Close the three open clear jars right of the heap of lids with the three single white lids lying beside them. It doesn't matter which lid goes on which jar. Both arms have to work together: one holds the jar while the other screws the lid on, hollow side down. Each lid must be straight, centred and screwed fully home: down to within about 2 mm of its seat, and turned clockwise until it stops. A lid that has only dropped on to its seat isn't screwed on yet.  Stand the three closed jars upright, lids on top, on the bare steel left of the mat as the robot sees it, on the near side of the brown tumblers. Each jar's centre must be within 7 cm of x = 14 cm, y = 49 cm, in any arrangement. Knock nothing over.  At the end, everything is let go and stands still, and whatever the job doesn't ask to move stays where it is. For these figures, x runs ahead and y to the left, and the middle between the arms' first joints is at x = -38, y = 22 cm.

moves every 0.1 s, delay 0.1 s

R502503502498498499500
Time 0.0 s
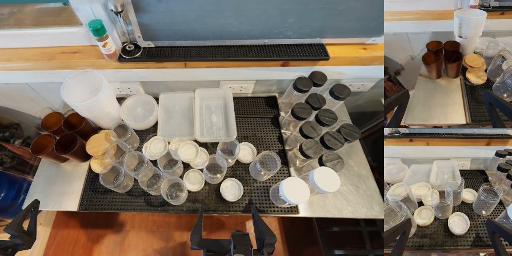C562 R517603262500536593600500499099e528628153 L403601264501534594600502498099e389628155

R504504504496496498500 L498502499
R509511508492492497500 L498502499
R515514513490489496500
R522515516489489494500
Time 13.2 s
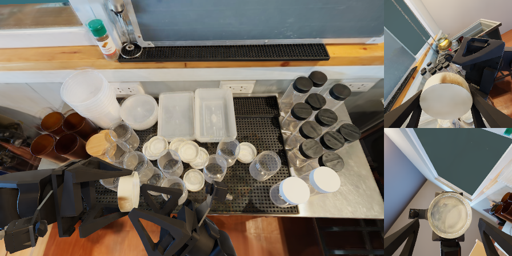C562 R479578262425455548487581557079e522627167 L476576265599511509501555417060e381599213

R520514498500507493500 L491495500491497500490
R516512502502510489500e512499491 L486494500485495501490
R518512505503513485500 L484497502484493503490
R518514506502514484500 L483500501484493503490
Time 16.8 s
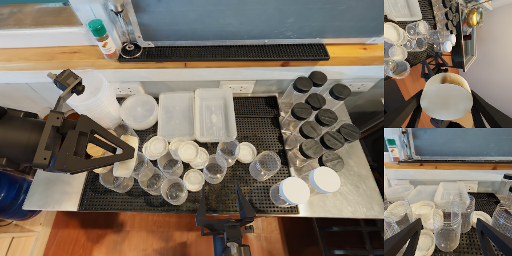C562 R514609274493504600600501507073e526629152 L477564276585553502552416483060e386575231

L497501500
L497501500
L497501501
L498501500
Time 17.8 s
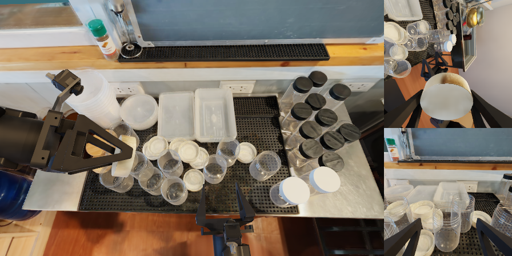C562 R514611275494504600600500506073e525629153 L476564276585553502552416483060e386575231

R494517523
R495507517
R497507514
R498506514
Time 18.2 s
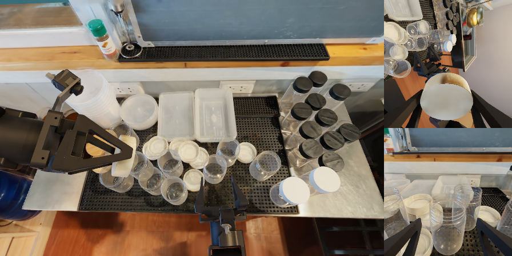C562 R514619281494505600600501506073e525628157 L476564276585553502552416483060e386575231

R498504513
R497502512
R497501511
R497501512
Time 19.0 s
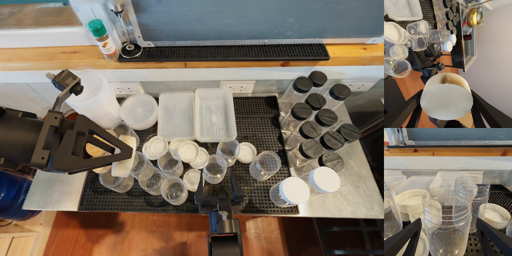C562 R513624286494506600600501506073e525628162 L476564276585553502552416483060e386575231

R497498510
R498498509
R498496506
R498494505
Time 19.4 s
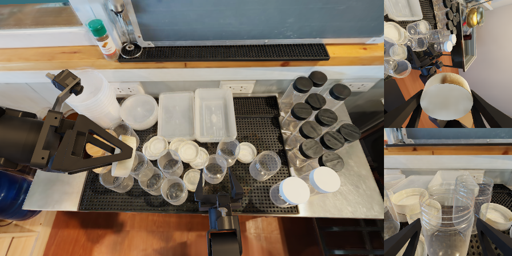C562 R513626288494506600600501506073e525628163 L476564276585553502552416483060e386575231

R498493504
R498493504
R498492504
R499494504
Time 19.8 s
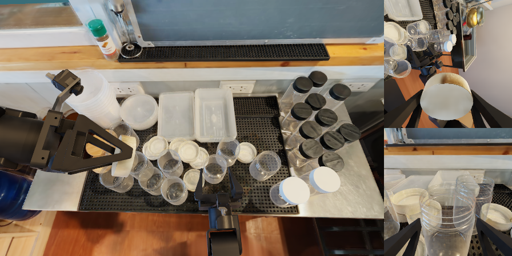C562 R513625288494505600600501506073e525628163 L476564276585553502552416483060e386575231

R499496502
hold
hold
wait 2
R500499500500500500469
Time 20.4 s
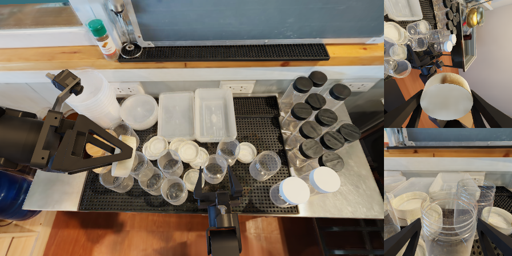C562 R513624289493504600600501507073e525628164 L476564276585553502552416483060e386575231

R500499500500500500469
R500499500500500500482
R500500500500500500484
R500500500500500500484
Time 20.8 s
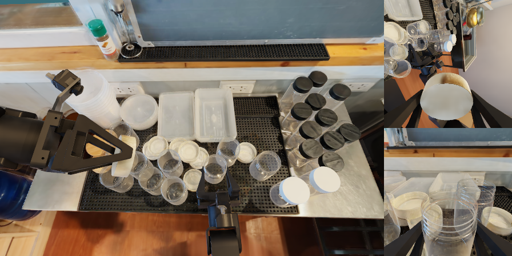C562 R513624289493504600600501507058e525628164 L476564276585553502552416483060e386575231

R500500500500500500484
R502495498
R504490496
R510478491
R516470485 Le493493501
R515475488 Le492492501
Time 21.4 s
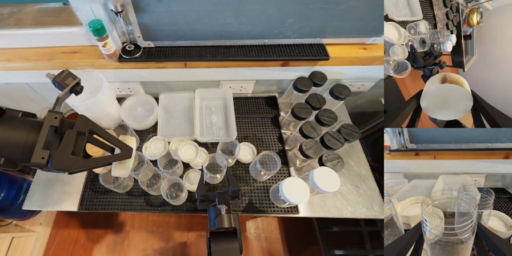C562 R512617287492505600600502508058e525628164 L477564275586551500551415484060e385574231

R517480487503503494490 L497501503502499502490
R514480486502505491490 L501496501
R505477487505508487490 L502497500
R498477491507509485490 L503498500
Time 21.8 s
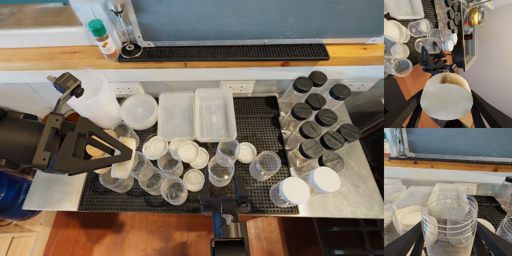C562 R516609284498502600600493502058e526628162 L475565276585553501553417484060e384573231

R487482493506508486490 L502498500e495492501
R483484493505508487490 Le494492501
R483484494505508487490 L497503502
R486484494506508486490 L497502502
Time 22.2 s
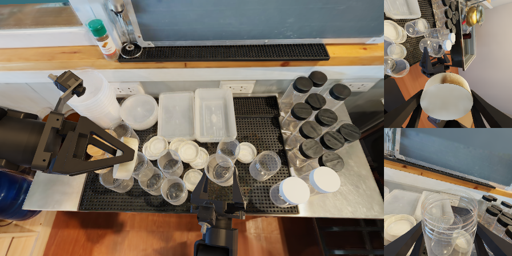C562 R514601282512493599594470486058e522628162 L476564275585553501552416483060e383572232

R486484495506508486490
R486485496505508486490
R486486497505508487490e499499509
R487485498505508487490e502498512
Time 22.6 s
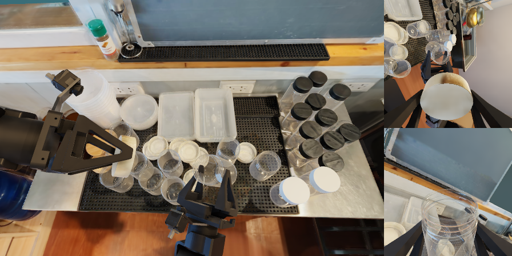C562 R510593279525479595581452468058e518628164 L476564276585553502552416483060e383571232

R485485499505507484490
R490486499505509485490
R490488499504509485490 L505504500
R486486500504509486490e503496515 L511507500e505500502
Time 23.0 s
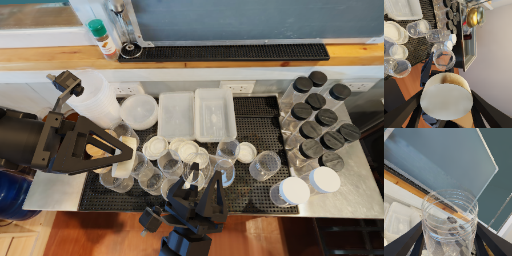C562 R506586278529467590565438456058e517628168 L476565276585553502552416483060e383571232

R488489500504507490490e507496515 L517511499e510502502
R489492502503503491490 L517512500
R498497501501503492490 L519509499
R500498500500503494490 L518508498
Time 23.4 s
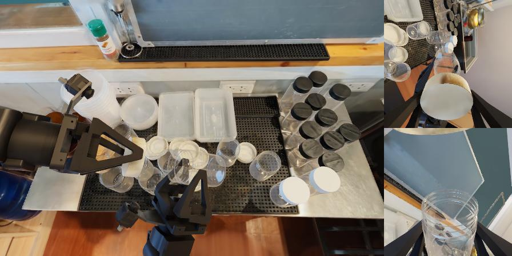C562 R500581278532458585553434447058e516627173 L479567276585553503553417483060e384571232

R500497500501503495490 L515507498
R500497501501502496490e513497508 L511507499
R498499501e514496508 L511508498
R497498501500500496490 L511509498
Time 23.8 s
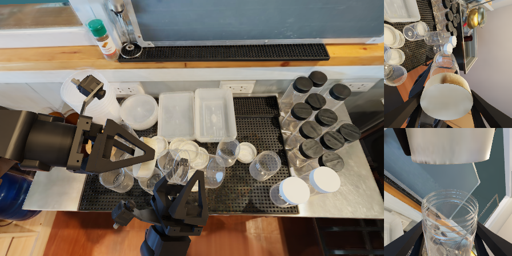C562 R498579278533456584548432445058e517626174 L483568277585553503553417482060e387572233

R499498500500501497490 L512509497
R498497500501501497490 L512509497
R499497501 L511507497
Re508498505 L508506497
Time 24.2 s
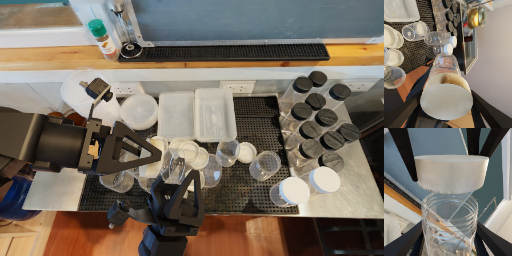C562 R498578278532454583546431444058e518626176 L485570277585553503553417483060e389572233

Re509498504 L506505498
L505505498
R505502501 L505505498
R504503501 L506504498
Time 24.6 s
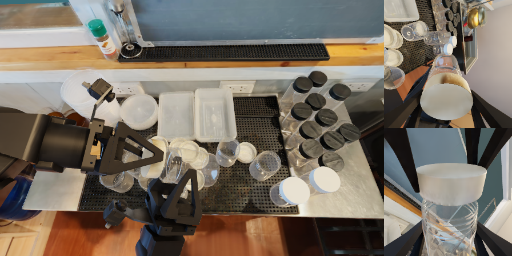C562 R497577278532454583546431444058e519625177 L486570277585553503553417483060e389573233

R504502500 L505503498
R502502500 L503501499
hold
hold
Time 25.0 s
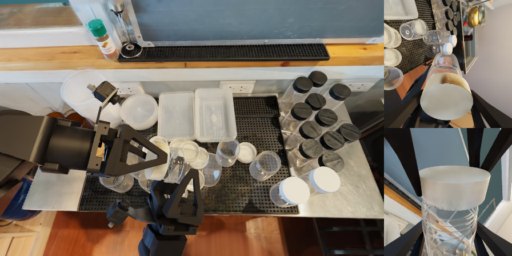C562 R497578278532454583545431444058e520625177 L487571276585553502552416483060e390573233

hold
L502503499495496500490
L503505499489493500490
L505503496490495499490
L505500499490494498490
L503502499487492498490
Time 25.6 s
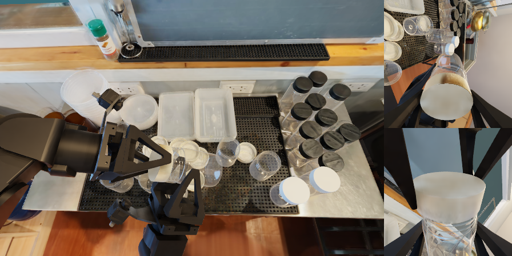C562 R498578278533454583545431444058e520625177 L488573276584554503554416500060e393575233

L503503499490494498490
L504503499489494498490
L504503499485492499490
L506504499483491498490
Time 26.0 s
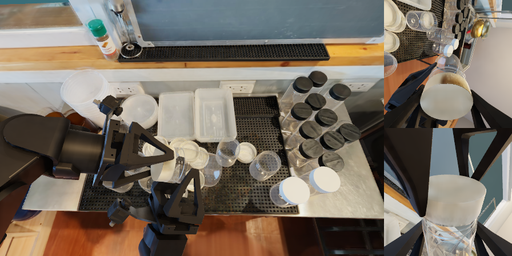C562 R498579278533455583545430444058e520625177 L489574276584554504553417517060e397577232

L507504499483490498490
L506504499485492498490
L507504499488494498490
L505503500493497499490
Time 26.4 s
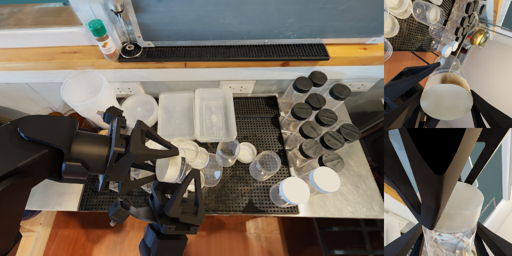C562 R498579278533455583545430444058e520625177 L491575276584554504548423542060e405580232

R499498500 L507505499497499499490
R497498500 L507506499
R496498499 L509506498
R495497499 L500500500500500500490
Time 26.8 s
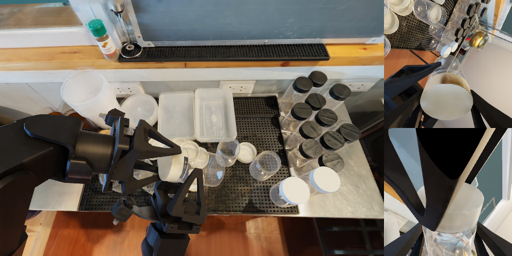C562 R499579278534455583544430444058e521625176 L492576277584553504547423544060e407581232

R495497499 L500500500
R494497499
R494497498
R494497499 L499499500502502500490
R494497499 L497499500505503500490
R494498499 L494498500510506501490
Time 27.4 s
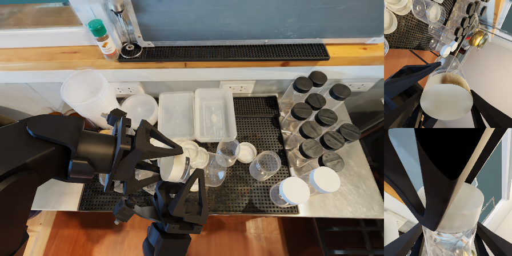C562 R500579278534455583544430444058e521625176 L493576277585553503547422541060e405580232

R494498499 L492496500514508502490
R493498499 L490495500516509503490
R495498499 L489495499517510503490
R497498499 L488493499517510502490
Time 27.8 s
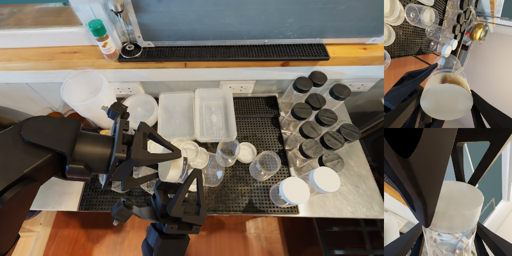C562 R499579278532454583544430444058e521625176 L491576276585552503550416522060e400579232

L488493500517509502490
L487492501516509502490
L486492501516509503490
L488493501512506502490
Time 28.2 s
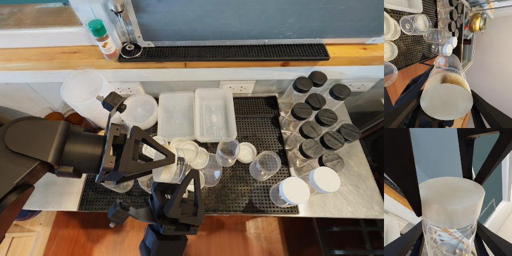C562 R498578278532454583545430444058e521625177 L489574276585552503552415495060e393577232

L490494501508504502490
L493494501505502501490
L495494501503501501490
L496493501
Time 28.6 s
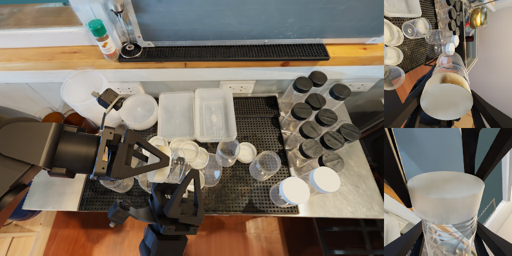C562 R498578278532454583545430444058e521625177 L487574276585553503553416485060e390575232

L495493502
L495493502
L495493502
L496494502
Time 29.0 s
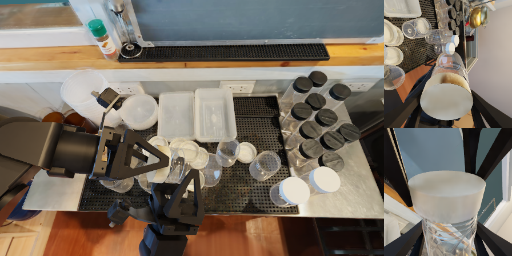C562 R498578278532454583545430444058e521625177 L487573276584553503553417484060e390575232

L498497501
hold
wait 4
L503501500494496499490
L505502500488493499490
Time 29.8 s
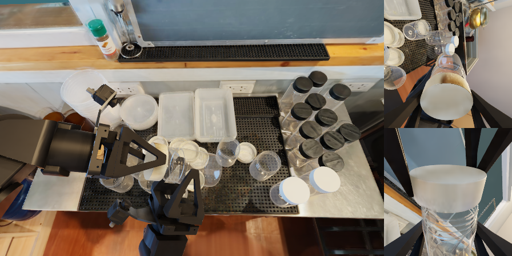C562 R498578278532454583545430444058e521625177 L486573276584554504554417485060e390574232

L508500498490495498490
L513500497489495497490
L512503498484493497490
L509502499489495497490
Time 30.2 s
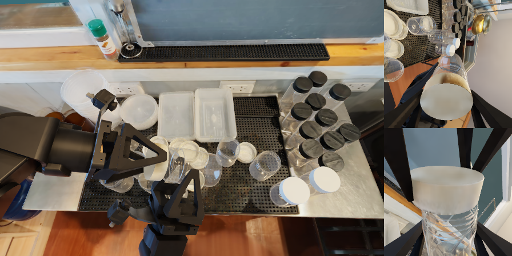C562 R498578278532454583545430444058e521625177 L487573276584554504554416506060e393575233

L509503500489495498490
L508505500485492498490
L512505499483490497490
L514506496482491497490
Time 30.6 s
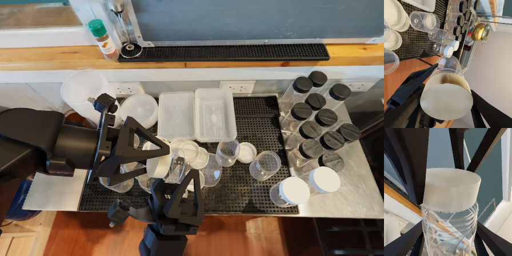C562 R498579278532454583545430444058e521625176 L488572278584555505552418525060e398576233

L513509496484493497490
L513511497486494498490
R498499500 L511511496490497498490
R498498499 L514511495494500498490
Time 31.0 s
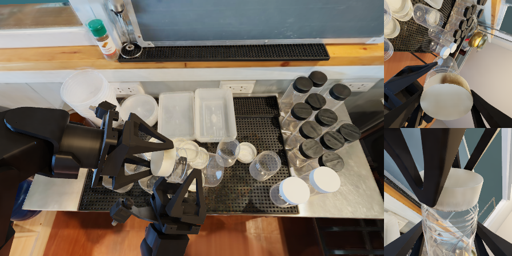C562 R499579278533455583544430444058e521625176 L489572278584554505547423542060e404578233

R497498499 L515514494496501499490
R497498499 L516514493497501499490
R496498499 L500500500500500500490
R494497499 L500500500
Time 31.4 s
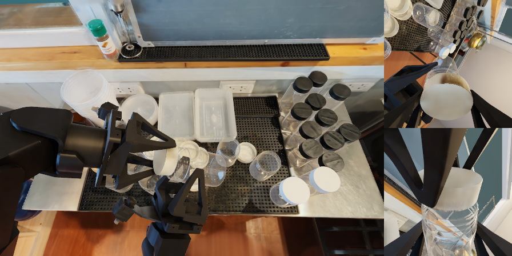C562 R500579278534455583544430444058e521625176 L490573278584554506546422543060e405579233

R494497498
R495497498 L503503499
R495497499 L503503499
R495497499 L503503498
R495497499 L504503498
R496497499 L504504498
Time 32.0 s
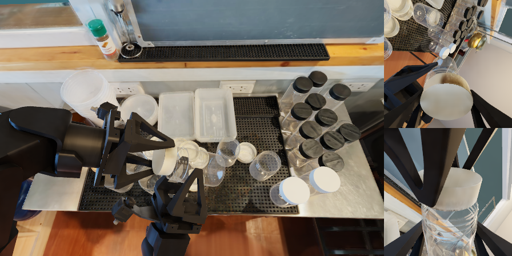C562 R499579278534455583544430444058e521625176 L489573279584554506547423543060e404578233

R497497499 L503504499
R497497499 L503504498
R497497499 L503504498502502500490
R497497499 L502503498504503500490
R497497499 L502504497508506502490
R498497499 L501503497512509502490
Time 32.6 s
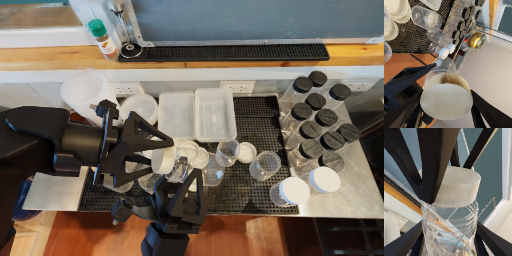C562 R499579278533455583544430444058e521625176 L489572279585553506548419535060e402578233

R498497499 L500503496514510502490
R499498499 L499504497514510502490
L499504496514510503490
L499503498514509503490
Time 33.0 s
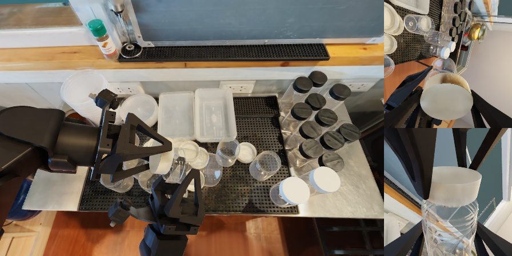C562 R498578278532454583545430444058e521625177 L488572279585553506552415510060e396575233

L499501498514509502490
R502501501 L498502498513509502490
R502502501 L498502498509507502490
R502502501 L497501500506504501490
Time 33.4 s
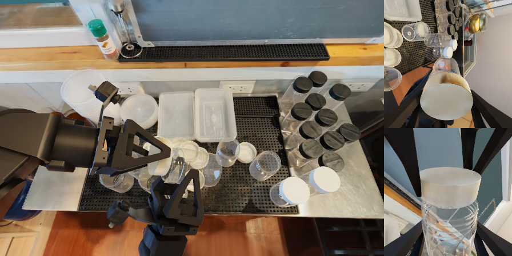C562 R498578278532454583545430444058e521625177 L487572278584553505554417487060e391573233

R502502501 L499500500503502500490
R502502501
R502502501
R502501501
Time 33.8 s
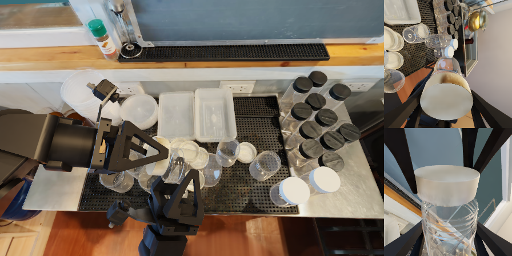C562 R498578278532454583545431444058e521625177 L487571278584553505553417484060e390573233

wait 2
L500501497493497500490
L500502494486494499490
L503499493486494497490
L506499494488495497490
L512501493492498497490
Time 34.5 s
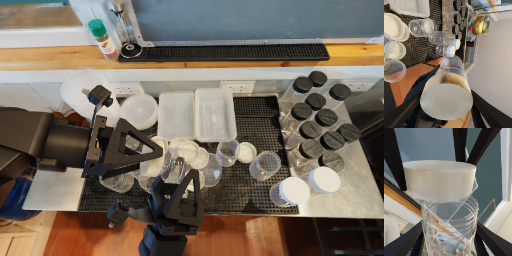C562 R498578278532454583545431444058e521625177 L485572277583555504555416504060e391573233

L513503496494498497490
L510506497495498498490
L509506497490495498490
L509507498484492498490
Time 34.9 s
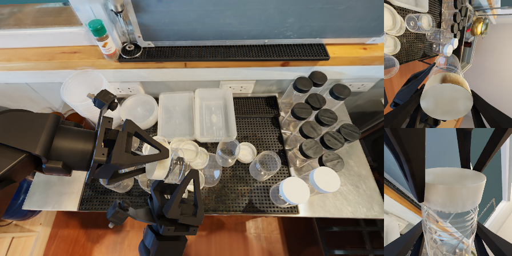C562 R498578278532454583545431444058e521625177 L487572276584555504554417513060e395575233

L512505498482491497490
L512506498482490497490
L512507499485492498490
L513509498486494497490
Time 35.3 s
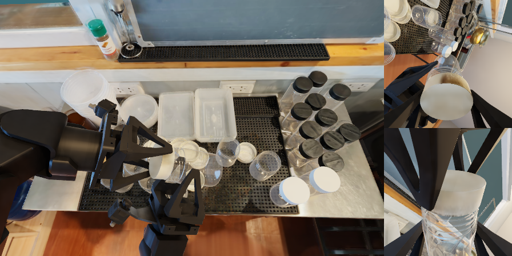C562 R498579278533454583545430444058e521625177 L489573277584554504549421537060e401577233

L511508498491497498490
R497498499 L512508497495500498490
R496498499 L513510496
R496498499 L514510496
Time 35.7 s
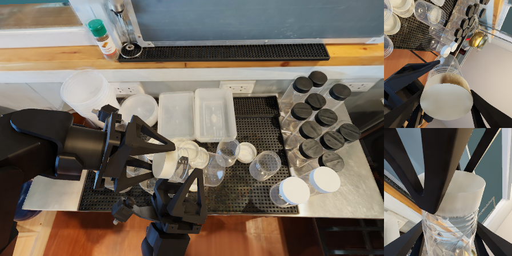C562 R499579278534455583544430444058e521625176 L490574277584554504547423543060e404579233

R495497498 L500500500500500500490
R494497498 L500500500
R493497498
R494497498 L502503499
R494497498 L503503499
R494497498 L503503499
R495497498 L503503499
R495497498 L502503499
R495497498 L503503499
R495497498 L502503499502502500490
R495497498 L502503499504503500490
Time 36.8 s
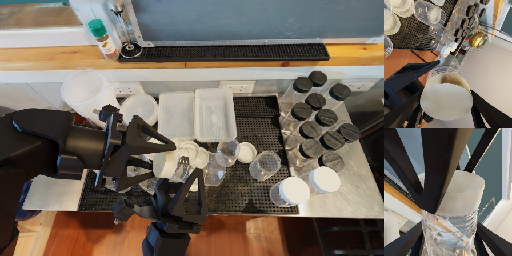C562 R500579278534455583544430444058e521625176 L490573278585553504547422542060e403578233

R495497498 L500502498509506501490
R496497498 L499501497512509501490
R496497498 L498500497514510502490
R498498499 L498499499515509502490
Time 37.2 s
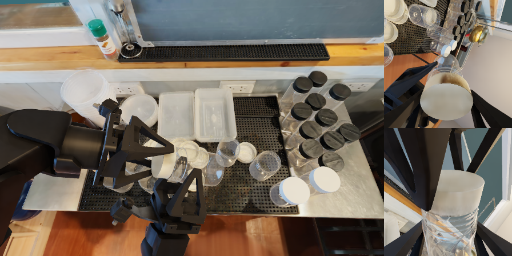C562 R498579278533455583544430444058e521625177 L489573277585553503551417524060e398577233

L497499499516509502490
L496499499515510502490
L495500499514509502490
R503501501 L494498501514508502490
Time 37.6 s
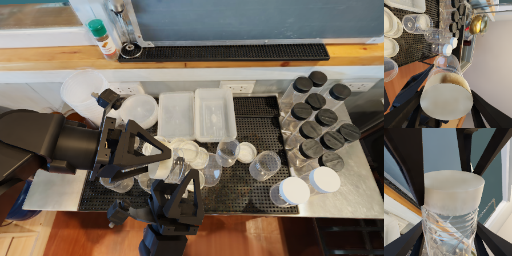C562 R497578278532454583545430444058e521625177 L488572277585553503553415498060e393574233

R503502501 L496498500511507501490
R503502501 L497499501507504501490
R502502501 L498499500503501501490
R501502501
